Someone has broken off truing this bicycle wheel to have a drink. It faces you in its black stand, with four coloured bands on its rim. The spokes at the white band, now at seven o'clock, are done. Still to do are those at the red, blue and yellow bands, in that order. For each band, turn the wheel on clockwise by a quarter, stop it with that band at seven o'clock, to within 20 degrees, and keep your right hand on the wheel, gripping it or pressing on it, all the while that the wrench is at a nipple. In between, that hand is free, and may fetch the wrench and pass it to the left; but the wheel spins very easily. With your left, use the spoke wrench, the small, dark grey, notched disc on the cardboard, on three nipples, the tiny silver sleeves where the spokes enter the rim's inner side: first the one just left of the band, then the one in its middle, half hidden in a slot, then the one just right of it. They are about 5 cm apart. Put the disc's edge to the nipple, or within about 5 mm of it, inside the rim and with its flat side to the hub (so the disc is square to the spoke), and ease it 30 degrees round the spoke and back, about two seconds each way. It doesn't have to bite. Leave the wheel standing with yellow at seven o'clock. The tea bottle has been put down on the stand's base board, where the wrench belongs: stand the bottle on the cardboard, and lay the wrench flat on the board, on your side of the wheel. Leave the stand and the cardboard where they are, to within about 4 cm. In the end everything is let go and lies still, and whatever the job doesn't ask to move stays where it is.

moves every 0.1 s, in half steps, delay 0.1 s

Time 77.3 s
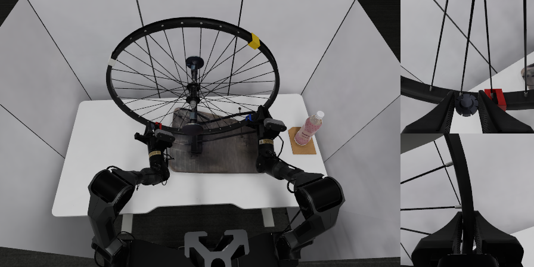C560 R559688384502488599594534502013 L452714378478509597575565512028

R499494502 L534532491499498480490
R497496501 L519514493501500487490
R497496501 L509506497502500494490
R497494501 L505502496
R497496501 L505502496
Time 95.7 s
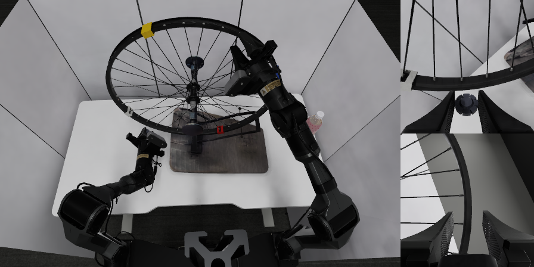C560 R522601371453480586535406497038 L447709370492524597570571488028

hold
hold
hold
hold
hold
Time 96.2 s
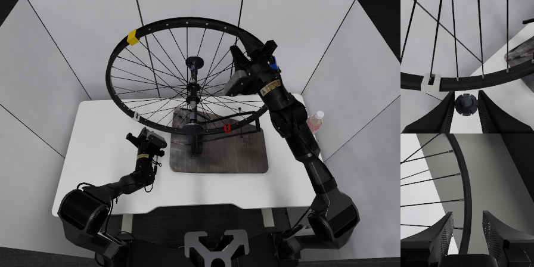C560 R522601371453480586535406497038 L447709370492524597570571488028

hold
hold
hold
hold
hold
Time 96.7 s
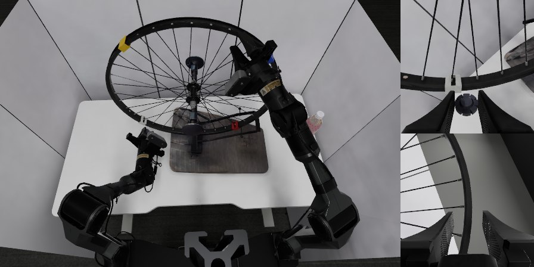C560 R522601371453480586535406497038 L447709370492524597570571488028

hold
hold
hold
hold
hold
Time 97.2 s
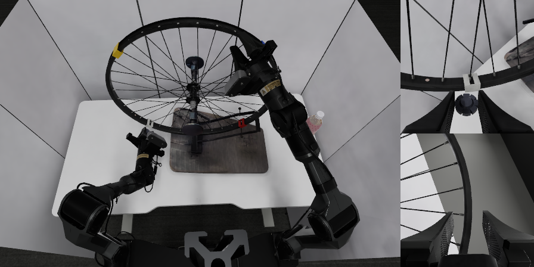C560 R522601371453480586535406497038 L447709370492524597570571488028

hold
hold
hold
hold
hold
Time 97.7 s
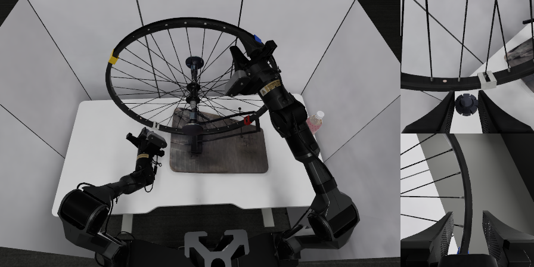C560 R522601371453480586535406497038 L447709370492524597570571488028

hold
hold
hold
hold
hold
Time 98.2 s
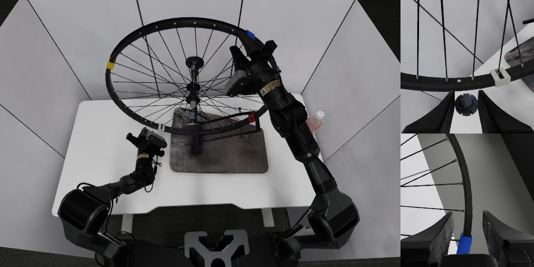C560 R522601371453480586535406497038 L447709370492524597570571488028

hold
hold
hold
hold
hold
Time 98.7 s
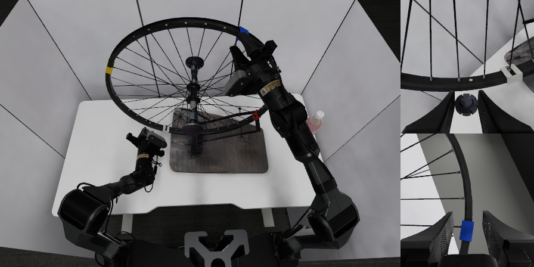C560 R522601371453480586535406498038 L447709370492524597570571488028

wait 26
R491498499503500495500
R482494498506500490500
R461488498515500481500
R447478497522500474500
R446472503523500475500
R450472511520502477500
R460476522512502484500
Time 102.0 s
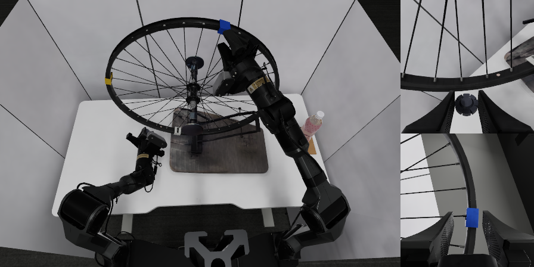C560 R512599372449478583524403489038 L447709370492524597570571488028

R469480530505502492500
R478482531503502495500
R481484530
R487486520
R492488512
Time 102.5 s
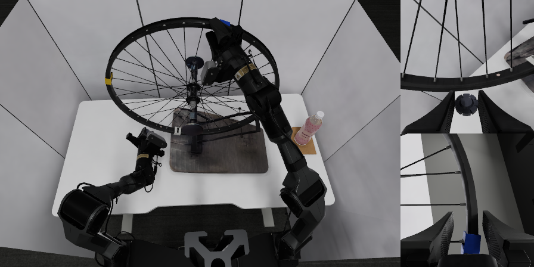C560 R505597380448478582518403485038 L447709370492524597570571488028

R498490503501500498495
R502490497503500499495
R503490495503500499491
R503490495502500501491
R504490493502500501491
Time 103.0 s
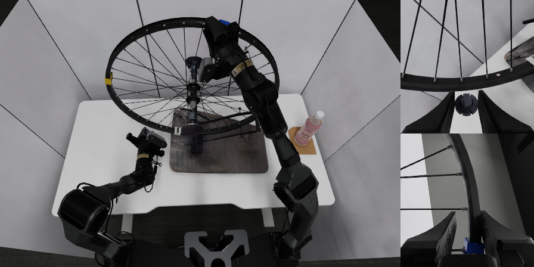C560 R504596381448478582518403485027 L447709370492524597570571488028

R505492496502500501491
R502494497500500500491
R502498497500500500491
R501500498500500500492
R500502500500500500493
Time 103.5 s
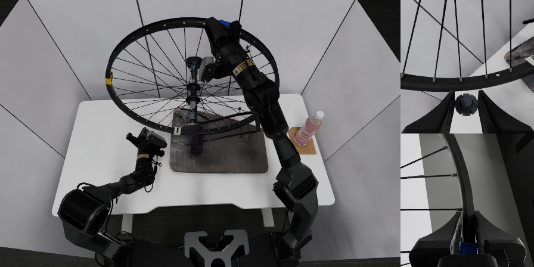C560 R504595381448477582518403484016 L447709370492524597570571488028

R500502500501500498495
R500502500501500498495
R509502501499500502505
R515504503497500505500
R534508503493500515500
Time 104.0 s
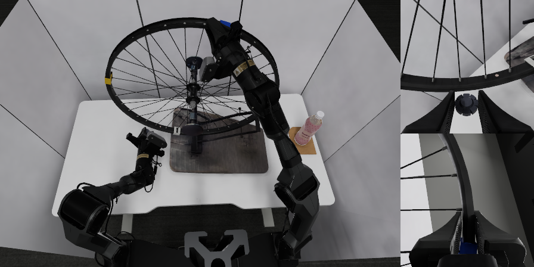C560 R505595380448477582519403485016 L447709370492524597570571488028

R552512505490500520500
R577524506487502532500
R593532507485504538500
R606548506484504547500
R613558506485506552500
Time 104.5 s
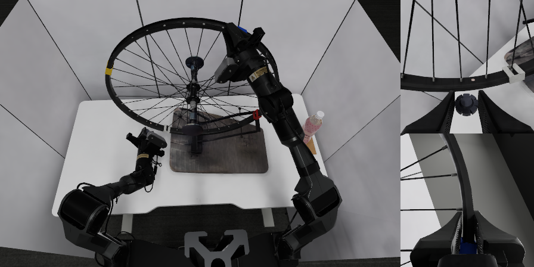C560 R518599380453474584538408492015 L447709370492524597570571488028

R613570506485506557500
R611578509485508557500
R602588508485506557500
R594594508486506555500
R586602507486506555500
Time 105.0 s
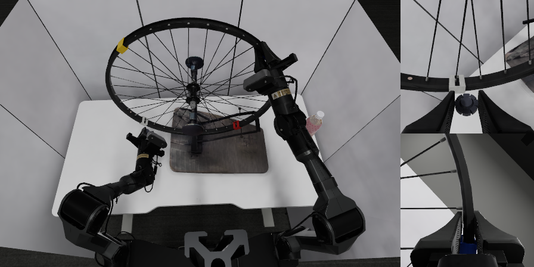C560 R544616381473467590573432497014 L447709370492524597570571488028

R578608508486506555500
R569614507485504557500
R561620506485502557500
R548624507483500556500
R539626506483500556500
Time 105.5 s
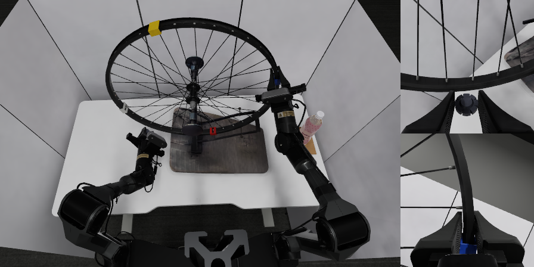C560 R557638382489469595593463499014 L447709370492524597570571488028

R528628508483500556500
R521632509483498556500
R507632507485498557500
R498632506485496557500
R488622504485496552500
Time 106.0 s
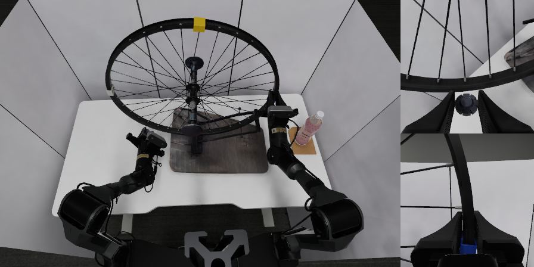C560 R562669384500481598600506501014 L447709370492524597570571488028

R481614504488494549500
R477594502490494541500
R478578500493496533505
R481556500495496523500
R486540500496498514500
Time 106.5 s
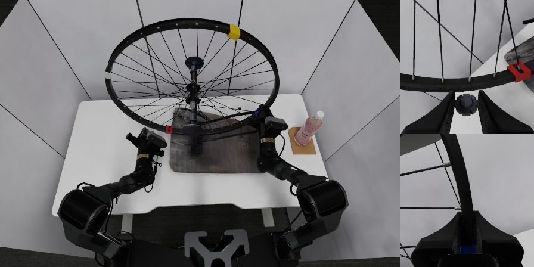C560 R559687384502489599594535502013 L447709370492524597570571488028

R491524499497498508500
R494514498
R495508497
R497506498
R497506498
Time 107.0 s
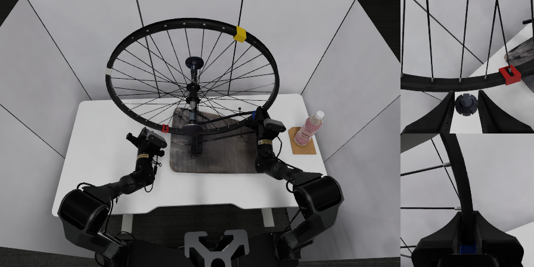C560 R558689384502490600592538502013 L447709370492524597570571488028

R497506498
R498504499
R498504499
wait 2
R500500500
hold
R500500500500500500525
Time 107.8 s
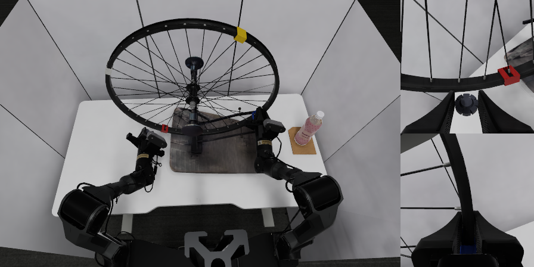C560 R558690384502490599592539502013 L447709370492524597570571488028

R500500500500500500525
R501494503502500501515
R501488506
R501488506
R500490504
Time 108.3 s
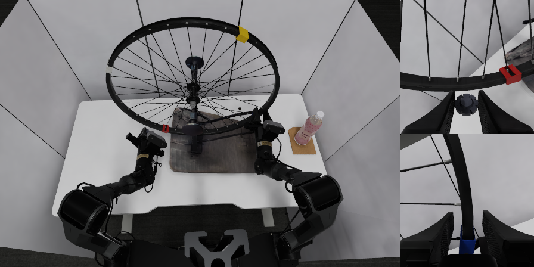C560 R558691384502492600592538502037 L447709370492524597570571488028

R500490504
R499494494
R498498484
R498502463
R501506443
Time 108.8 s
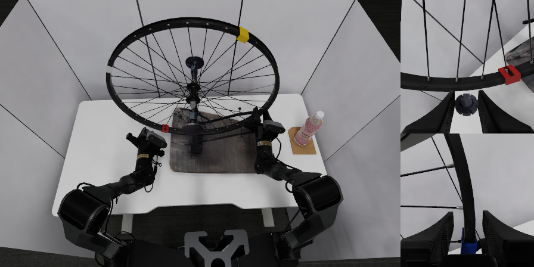C560 R557691383501491600592539503038 L447709370492524597570571488028

R501498439502502497500
R499488442504500491500
R493462455507498481500
R488444466511494472500
R478422474513492461500
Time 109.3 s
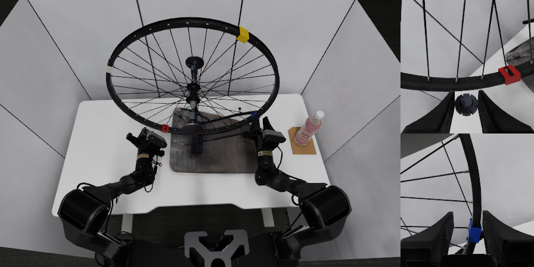C560 R555687373498487599594533506038 L447709370492524597570571488028

R467414477514488452500
R454396480516486441500
R445380482521484438500
R439370484523484434500
R436368485524486432500
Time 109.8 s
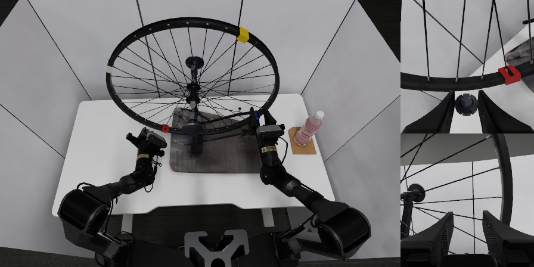C560 R547665369482477596598497517038 L447709370492524597570571488028

R438368486525490431500
R438368486525492431500
R438370486527494429500
R439372487527496429500
R442378491527500429500
